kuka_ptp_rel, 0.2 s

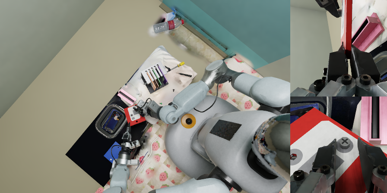R joints -26 78 -48 97 84 -9 68, 432 151 135, 60 27 -75, 14 -96 -24, 21. L joints -28 -39 143 -84 15 -16 -67, 391 252 154, 50 -79 -35, -35 18 -92, 5. Camera 347 147 1286, 7 -8 -99, -78 -63 0

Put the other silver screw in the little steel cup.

R: PTP_REL {A1 0.12, A2 0.73, A3 -0.09, A4 -1.09, A5 -0.09, A6 0.05, A7 -0.34}
R: GRIP(22.4)
L: GRIP(0.0)
